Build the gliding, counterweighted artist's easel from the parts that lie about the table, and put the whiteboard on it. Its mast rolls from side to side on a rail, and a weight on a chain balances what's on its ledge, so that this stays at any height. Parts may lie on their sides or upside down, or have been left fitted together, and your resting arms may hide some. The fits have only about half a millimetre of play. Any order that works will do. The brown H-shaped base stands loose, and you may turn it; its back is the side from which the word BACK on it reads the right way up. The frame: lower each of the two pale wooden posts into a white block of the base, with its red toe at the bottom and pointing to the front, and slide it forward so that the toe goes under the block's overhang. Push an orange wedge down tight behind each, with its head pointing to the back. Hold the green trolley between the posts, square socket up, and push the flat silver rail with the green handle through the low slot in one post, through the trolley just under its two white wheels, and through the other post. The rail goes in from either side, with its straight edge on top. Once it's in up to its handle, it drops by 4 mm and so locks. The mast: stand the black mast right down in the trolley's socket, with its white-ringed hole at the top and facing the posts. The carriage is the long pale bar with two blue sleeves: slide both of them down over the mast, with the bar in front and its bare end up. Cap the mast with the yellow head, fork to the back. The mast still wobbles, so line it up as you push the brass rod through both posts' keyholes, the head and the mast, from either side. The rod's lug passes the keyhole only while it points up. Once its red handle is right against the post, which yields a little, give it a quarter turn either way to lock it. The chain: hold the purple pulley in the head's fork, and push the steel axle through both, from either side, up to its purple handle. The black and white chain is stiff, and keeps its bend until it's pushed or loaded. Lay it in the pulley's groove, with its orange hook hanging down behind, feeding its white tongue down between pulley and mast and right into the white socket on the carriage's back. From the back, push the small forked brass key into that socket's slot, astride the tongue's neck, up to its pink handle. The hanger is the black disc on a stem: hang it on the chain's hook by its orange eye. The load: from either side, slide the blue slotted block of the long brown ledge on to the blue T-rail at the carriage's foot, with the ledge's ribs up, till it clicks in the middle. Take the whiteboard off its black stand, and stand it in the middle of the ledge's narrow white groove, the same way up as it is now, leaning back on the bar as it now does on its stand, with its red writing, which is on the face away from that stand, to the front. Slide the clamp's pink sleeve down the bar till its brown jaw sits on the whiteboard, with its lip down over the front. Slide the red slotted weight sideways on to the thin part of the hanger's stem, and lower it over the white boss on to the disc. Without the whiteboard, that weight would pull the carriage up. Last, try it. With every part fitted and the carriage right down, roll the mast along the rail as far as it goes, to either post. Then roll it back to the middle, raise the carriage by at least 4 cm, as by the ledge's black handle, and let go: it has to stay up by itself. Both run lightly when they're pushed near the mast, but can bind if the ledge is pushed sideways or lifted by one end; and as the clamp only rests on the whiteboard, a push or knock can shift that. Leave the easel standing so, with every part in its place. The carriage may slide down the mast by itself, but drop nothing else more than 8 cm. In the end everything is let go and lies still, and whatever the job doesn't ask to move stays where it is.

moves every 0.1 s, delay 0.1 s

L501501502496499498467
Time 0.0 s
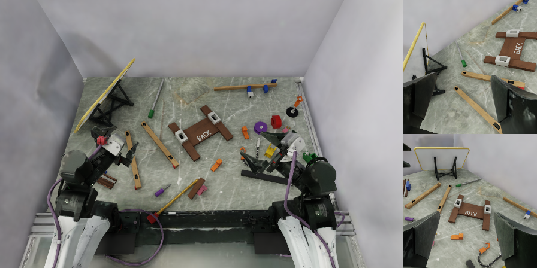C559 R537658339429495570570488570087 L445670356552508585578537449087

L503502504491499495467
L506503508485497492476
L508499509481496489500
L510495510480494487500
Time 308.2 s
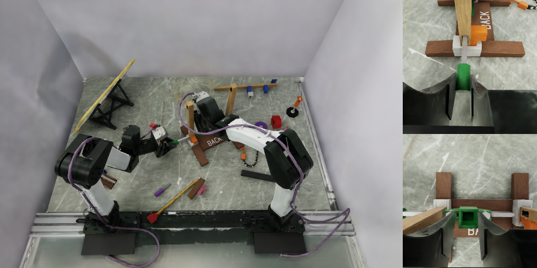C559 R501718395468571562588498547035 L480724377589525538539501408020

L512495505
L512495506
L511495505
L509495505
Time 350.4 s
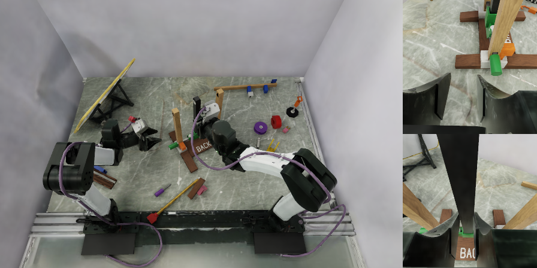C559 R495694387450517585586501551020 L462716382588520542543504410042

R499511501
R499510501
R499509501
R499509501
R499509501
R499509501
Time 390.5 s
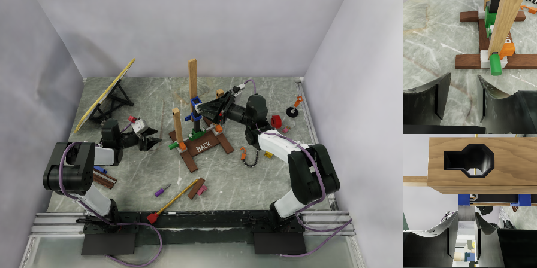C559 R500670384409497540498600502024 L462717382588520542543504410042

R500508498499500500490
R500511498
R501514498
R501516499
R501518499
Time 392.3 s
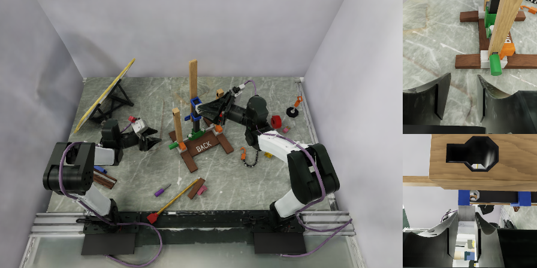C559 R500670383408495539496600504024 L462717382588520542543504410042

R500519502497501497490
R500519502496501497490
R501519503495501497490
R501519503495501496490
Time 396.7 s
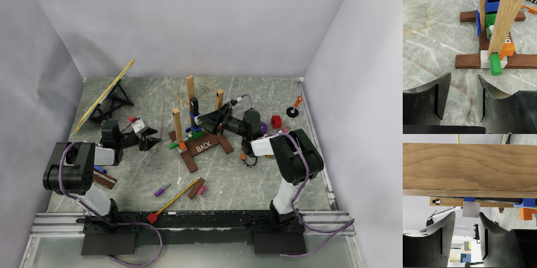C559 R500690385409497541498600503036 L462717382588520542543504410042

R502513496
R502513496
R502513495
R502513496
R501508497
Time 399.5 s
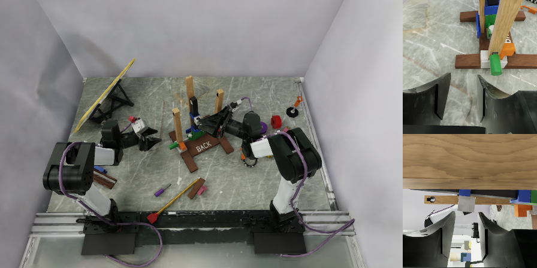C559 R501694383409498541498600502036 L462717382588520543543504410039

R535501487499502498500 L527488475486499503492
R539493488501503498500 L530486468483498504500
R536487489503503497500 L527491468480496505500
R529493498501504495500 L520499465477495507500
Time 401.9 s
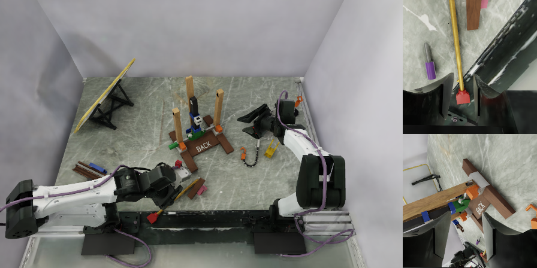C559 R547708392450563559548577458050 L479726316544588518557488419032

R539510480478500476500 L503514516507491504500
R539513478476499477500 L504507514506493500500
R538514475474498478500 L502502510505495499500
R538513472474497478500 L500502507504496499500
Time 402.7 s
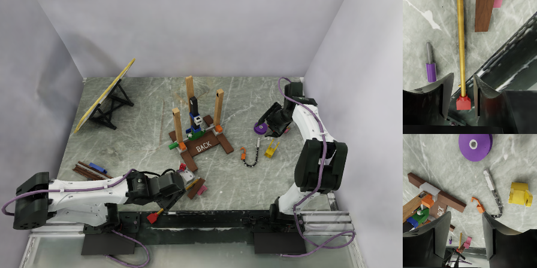C559 R568713387479594529572534440050 L480729319540588525562493422032

R526500467478493486500 L498502505502497500500
R523501469480493488500 L498502505502497500500
R520501471481493490500 L498502505502498501500
R520501475483494491500 L498502504502498501500
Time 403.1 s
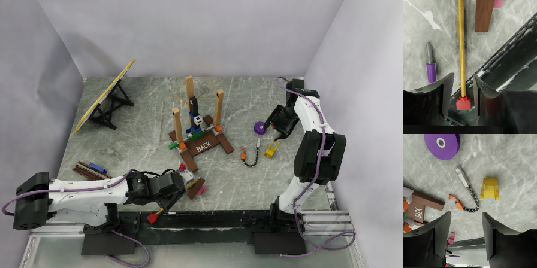C559 R574716381489599511579516441050 L480729319540588525562493422032

R516499480486495493500 L498502504502498501500
R511500483490497494500 L498502505502498501500
R507500487493498496500 L498502505502498501500
R505502489494498496500 L498502504502498500500
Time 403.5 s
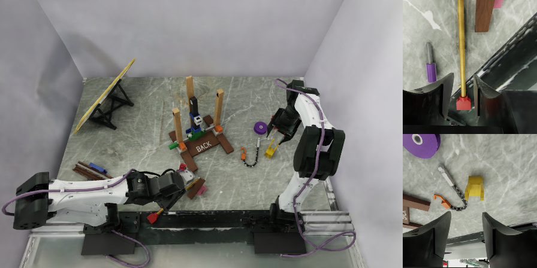C559 R578718378493600504581508442050 L480729319540588525562493422032

R504505489494499497500 L498502504502498501500
R504507489494499497500 L498502504502498501500
R504510490494499498500 L498502504502498501500
R504508490495499498500 L498502504502498501500
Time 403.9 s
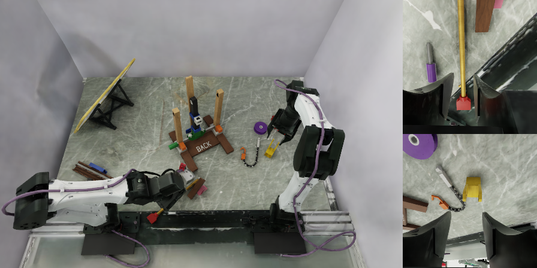C559 R578719378494600502582507443050 L480729319540588525563493422032

R504506491495499498500 L498502504502498501500
R503502491496499498500 L498502504502498500500
R503501491496500498500 L499502503
R503501491495500498500 L499502502
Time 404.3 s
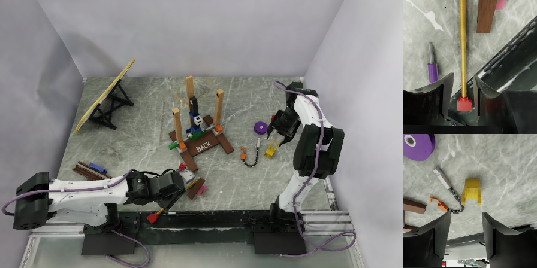C559 R578720378494600502582507443050 L479730320540588526563494423032

R502501490495500498500
R503500490495500498500
R503500491495500498500
R503500491495500498500
R502500491495500498500
R503500491495500498500
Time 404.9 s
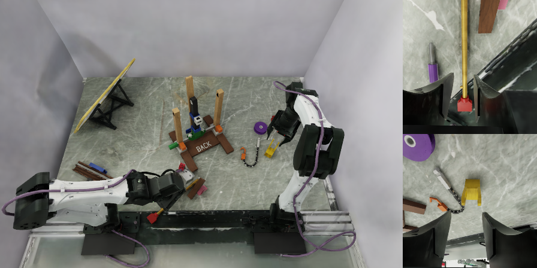C559 R578721378494600502582506443050 L479730320539588527564495423032

R503499491496500498500
R503499491496500498500
R502499491496500498500
R503499491496500498500
R503499490495500498500
R502500490495500498500
R502500490495500498500
R503499491496500498500
R503499491496500498500
R502500490495500498500
R503499490495500498500
R503499490496500498500
R503499491496500498500
R502499490495500498500
R502499490495500498500
R502499490495500498500
R502499490495500498500
R502499490495500498500
R502499491496500498500
R501499492496500498500
R500499495
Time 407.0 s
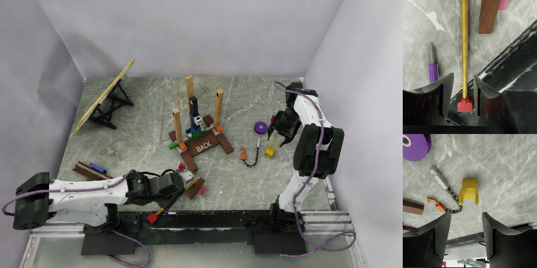C559 R579721376496600500582503443050 L479730320540588527564495423032

R500499496
R499499497
R499499498
R499499498
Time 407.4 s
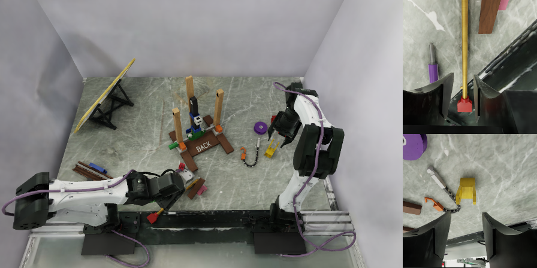C559 R579721376496600499582503443050 L479730320540588527564495423032

R499500499
R498505499 L502506502
R498510499499499501500 L504512503
R498514498 L506517505
R498518499 L508520505
R498518502 L509517505
R499517503 L510513504
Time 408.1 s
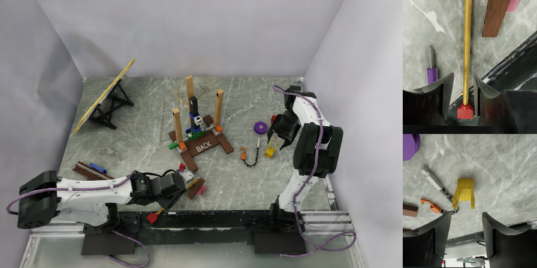C559 R579725374496600496582501443050 L479735322538588528566495425032

R499512504 L509507503
R499511504 L508506502500503499500
R499510504 L507507501
R499511503 L505509501
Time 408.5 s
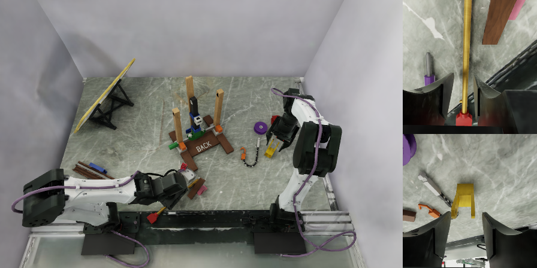C559 R579728375496600497582502443050 L481737323540587529566495425032

R498512502 L505510500499503501500
R499512503 L505510500499503501500
R499512503 L506509500499503500500
R499509503 L504507500499503500500
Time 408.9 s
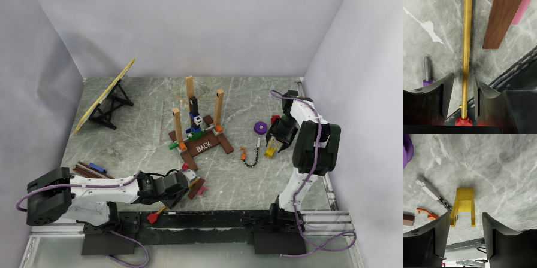C559 R579731375496600497582502443050 L482739324539588529566495425032

R498505502 L503505499499503500500
R498503502 L503504498499503500500
R498502502 L503503497499503501500
R498502501 L502504497499503501500
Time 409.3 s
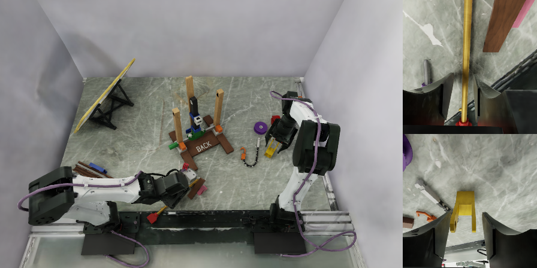C559 R579732375496600497582502443050 L482739324540587529566495425032

R498502501 L501504497499503501500
R498502501 L501503497499503501500
R498502501 L501503497499503501500
R498502501 L501503497499503501500
R498502501 L501503497499503501500
R498501500 L501503497499503501500
R498501500 L501503497499503501500
L501503498
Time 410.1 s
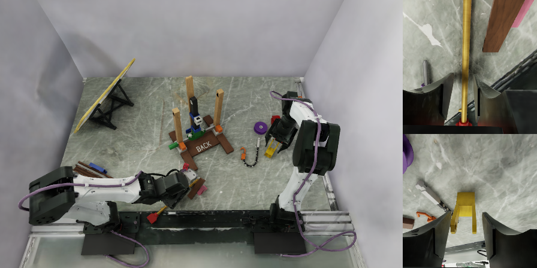C559 R579733375496600498582502443050 L482740324539588528565495424032

L501501499
hold
hold
R499500500501500500460 L501500499500501500468
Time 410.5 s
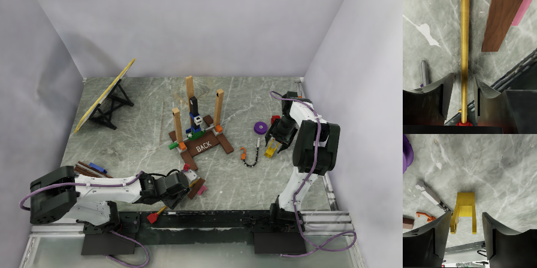C559 R579733375496600498582502443050 L483740324539588527565495424032

R499500500501500500460 L501500499500500500468
R499500500500500500461 L501500500500500500480
R500500500500500500471 L500500500500500500491
R500499500500500500470 L500500500500500500491
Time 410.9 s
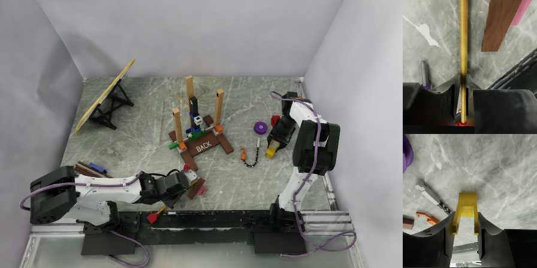C559 R579733375496600498582502443031 L483740324539588527564495424010

R500499500500500500470 L500500500500500500491
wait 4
R500486500 L500486500
R500473500 L500472500
R497453502503498499490 L496452503503501501491
R495436505507496498490 L495434508507502501491
R488435508513492496490 L488434516514505504491
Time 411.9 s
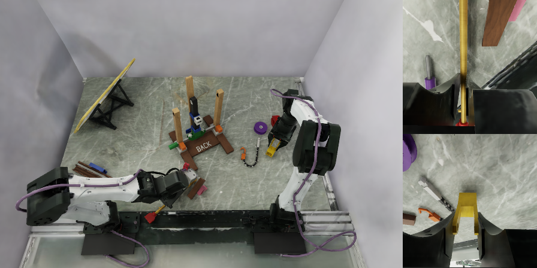C559 R579726377496600499583503444031 L482732324539588527563495423010

R481439508517488494490 L477444522520506509491
R477449508519485493490 L466457525524507515491
R477455510520485492490 L462462527526507517491
R479458514523486492490 L465458528527508516491
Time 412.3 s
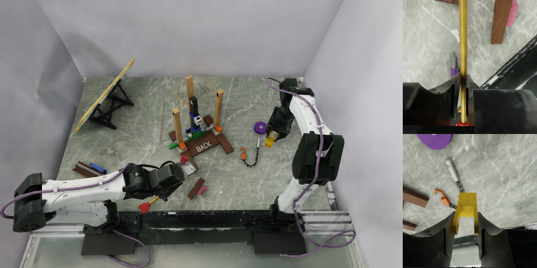C559 R571711378498599513590507457031 L476719329535585539558514419010

R480459517525486492490 L467453530528508515491
R479459517527486493490 L468450530529507516491
R479459516527486493490 L468450530529506516491
R477459515527487494490 L468450529529506517491
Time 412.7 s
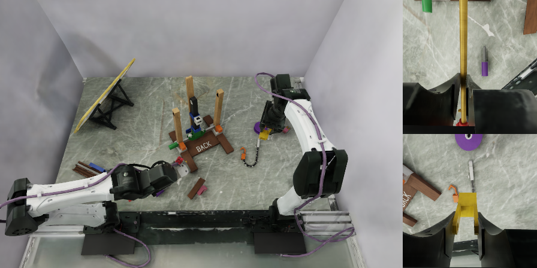C559 R563701380499594533596510474031 L468710335527579555547539421010

R476457516528487495490 L467449529529506517491
R474456516529487496490 L469448528530505517491
R473455515529488496490 L471447528530505517491
R471453515530488497490 L474448527531504516491
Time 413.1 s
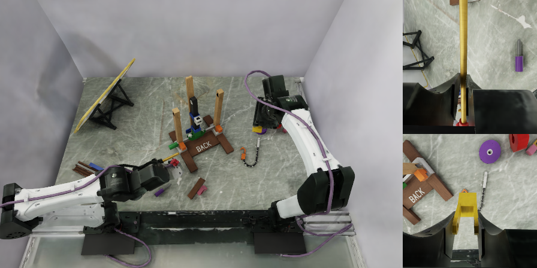C559 R554691381495585552599511491031 L460700341521568570533562429010

R470451514530488498490 L475450527531504516491
R469451514531488499490 L479454527531502515491
R468450513531488500490 L481459527531501515491
R477459512525492500490 L487467521525499511491
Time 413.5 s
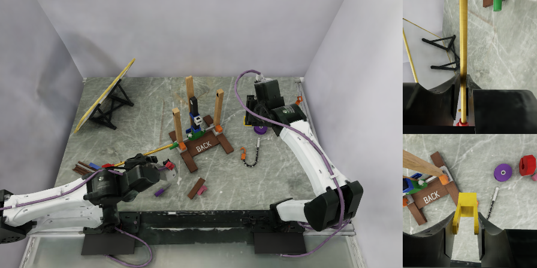C559 R543682381486572568599510509031 L455691347518553583517581444010

R475457512525493501490 L489469520525497509491
R473456511525493502490 L491467520526497507491
R476461509523494503490 L492472518523496504491
R472457507524493504490 L489469517524495503491
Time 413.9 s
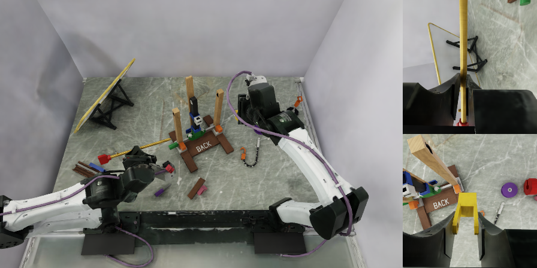C559 R534675380478561576597507522031 L452689352515538591505592460010

R470454507525493505490 L489466516525494502491
R472457506524494505490 L489469513522494501491
R467456504524492506490 L489468512521492501491
R467455503525493506490 L490466510521492500491
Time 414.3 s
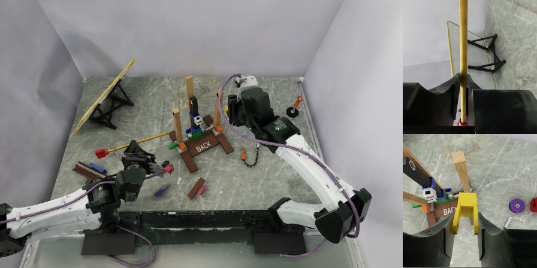C559 R525670380470550581595505532031 L450685356512523597498597477010

R468455502524493507490 L490469509519492499491
R464453500524493508490 L497472509515493498491
R465451499524493510490 L505473510512494496491
R466451498524494510490 L511477510509495495491
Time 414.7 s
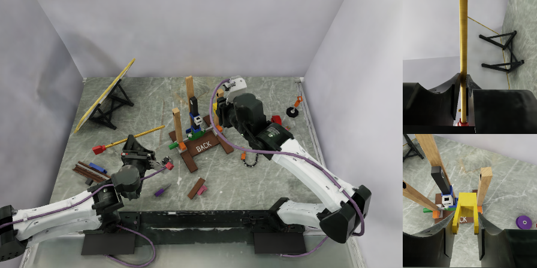C559 R514664377460537584590501543031 L450681359506510599495599490010

R467457502522495510490 L507482507507496494491
R472463508519497510490 L500482503506497492491
R476468512516498510490 L495480500506497491491
R479474512513499509490 L494482499505497492491
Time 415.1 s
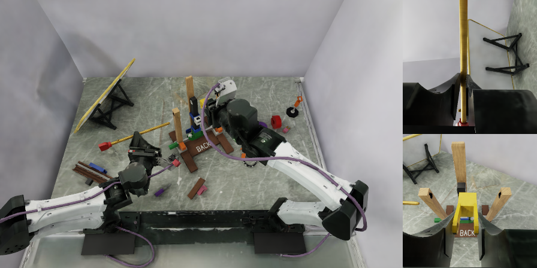C559 R504659377452524585587499549031 L453681361505508600492599492010

R485477508511499508490 L495485499504498493491
R489478508510500508490 L495486499503498493491
R492479509509501507490 L496487499503498493491
R493482510507501507490 L496488500503498494491
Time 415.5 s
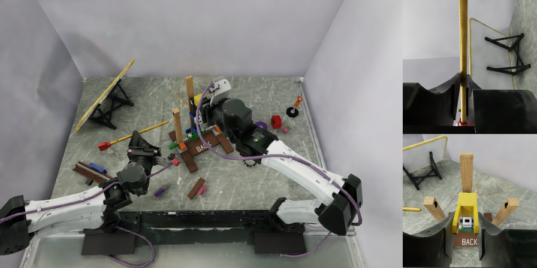C559 R500658379451519585586499551031 L453680361505507600493600493010

R494485510506501506490 L497488500503498494491
R495484510506501506490 L497488500503498494491
R494482510507501507490 L497488500502498494491
R495480509507500507490 L497489500502498494491
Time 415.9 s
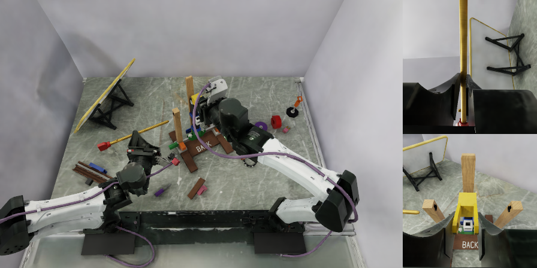C559 R499660381451520585586498551031 L453680361505507600494600493010

R497479507507500507490 L497489500502498495491
R499478505506500506490 L497489500502498495491
R500478504506501506490 L497489500502499495491
R500478504506501506490 L497489500502499495491
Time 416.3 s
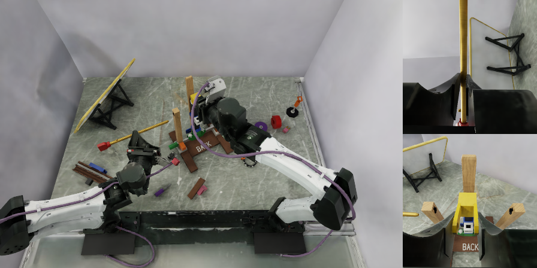C559 R498661382451519585586498550031 L452679361504507600494600494010

R500478504506501506490 L497489500502499495491
R499478504506500506490 L497489500502499495491
R499478503506500506490 L498489500502499495491
R499478504506500506490 L498490500502499495491
R500478504506501506490 L499491500502499496491
R500478504506501506490 L499491500502499496491
R500478504506501506490 L499491500502499496491
R499478504506500506490 L499491500502499496491
R499478503506500506490 L499491500502499496491
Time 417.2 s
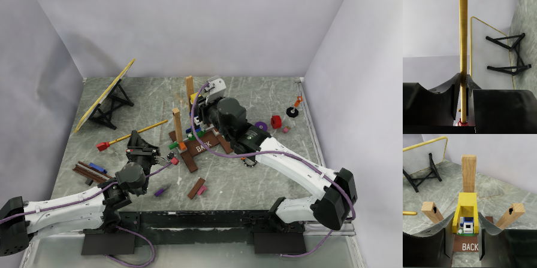C559 R498661382451519585586498550031 L452679361504506600495600494010

R499479503506500506490 L499491500502499496491
R500481503505501506490 L500492500502499496491
R500481503505501506490 L500492500501499497491
R500482503505501505490 L500494500
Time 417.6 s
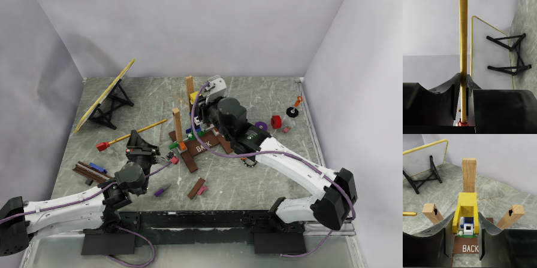C559 R498660382451518585586498550031 L452678361503505600498600495010

R500483502504500505490 L501496500
R500483502504500505490
R500483502504500505490
R500483503504501505490
R500483503504501505490
R500483503504501505490
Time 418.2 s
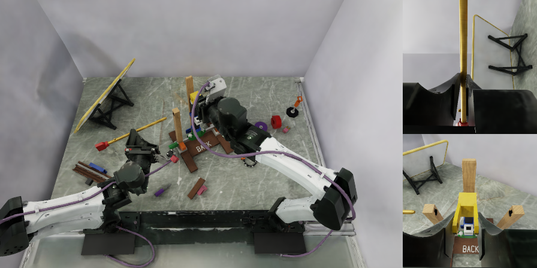C559 R498659382451518585586499550031 L451676361503504600499600496010

R500483502504500505490
R500483502504500505490 L501502500
R500483502504500505490 L500503500
R500483503504501505490 L500503500
R501483503504501505490 L500503500
R500484502504501505490 L500502500
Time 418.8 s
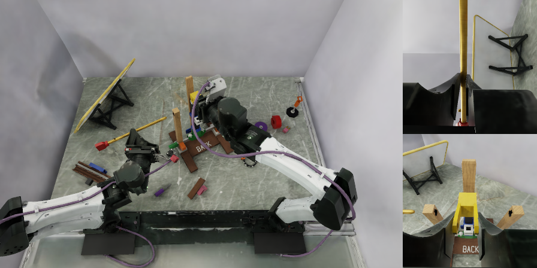C559 R498659382451517585586499550031 L451676362503504600499600496010

R500485502504500504490 L500502500
R500485502504500504490 L500502500
R500486502503500504490 L501502500
R501486502503500504490 L501502500
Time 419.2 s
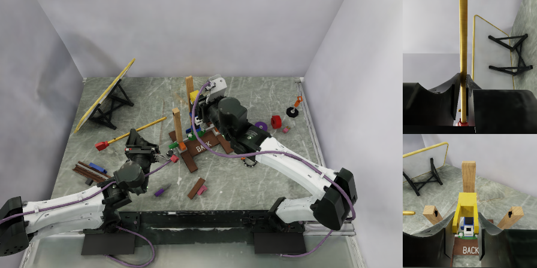C559 R498659382451516585587499550031 L451676362503505600499600496010

R501487502503500504490
R500487501503500504490
R499487501503500504490
R499487500503500504490
R499486500503500504490
R499487500503500504490
R499486501503500504490
R499487500503500504490
R499486500503500504490
R499487500503500504490
R499486500503500504490
R499486500503500504490
R499487500503500504490
R499486500503500504490
R499487500503500504490 L502500501
R499487500503500504490 L504500503
R499486500503500504490 L507500504
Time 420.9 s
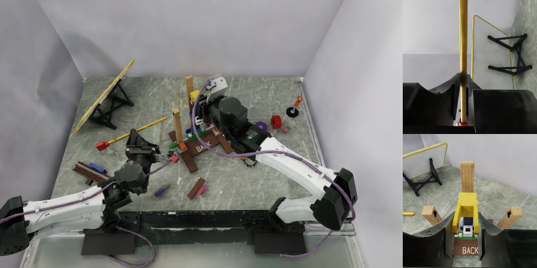C559 R498659382451516586587499550031 L452677362503506600497600495010

R499487500503500504490 L508497504
R499487500503500504490 L508494504501500496491
R499486500503500504490 L508492504502500494491
R499487500503500504490 L507491504502500494491
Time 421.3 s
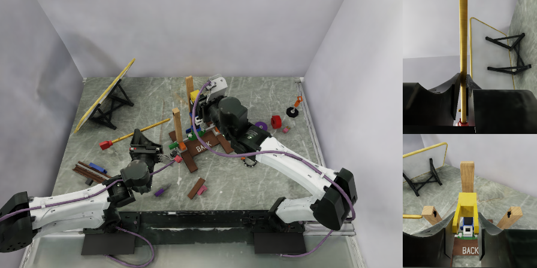C559 R498659382451516586587499550031 L455679363502508600494600493010

R499487500503500504490 L507492504502500494491
R499487500503500504490 L505492503502500495491
R499487500503500504490 L503492502503500495491
R499487500503500504490 L501492501503500495491
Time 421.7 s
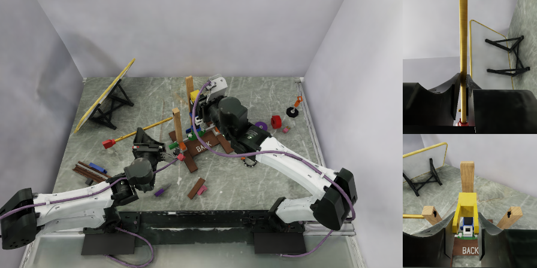C559 R498658382451516586587499550031 L456679364502508600495600492010

R499487500503500504490 L501492500503500495491
R499489500502500503490 L500493500502500496491
R499491499 L500494500502500497491
R500493499 L500494500502500497491
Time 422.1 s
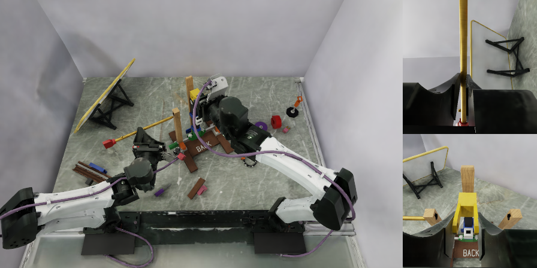C559 R498657383451514586587500550031 L457678364503507600496600493010

R500493499 L500494500502500497491
R500493499 L500494500502500497491
R500493499 L500494500502500497491
R500493499 L500494500502500497491
R500493499 L500494500502500497491
R500493499 L500495500501500497491
R500494499 L500496500
